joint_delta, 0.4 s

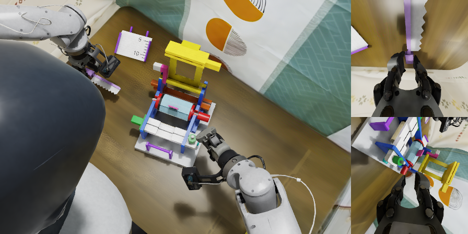R joints -35 -20 15 -113 -129 -14 -20, 387 -118 171, 34 76 -56, 19 52 83, 24. L joints -1 -35 26 -86 39 -44 -39, 395 337 64, -3 -4 -100, -100 -5 3, 19. Camera 113 -203 1105, 28 19 -94, 55 -83 0

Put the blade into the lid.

R489467490424499446581499 L476495491439351550416481
